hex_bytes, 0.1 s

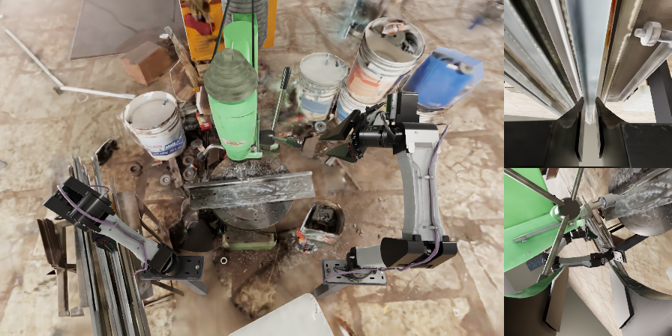R 202 626 448, -69 56 45, 46 83 -33, 51. L -543 1042 271, 8 96 -25, 91 3 41, 12. Camera 1000, -1 86 51, 100 2 0

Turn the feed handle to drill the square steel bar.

80080080080080080066A8267EB8628068057F3FFF
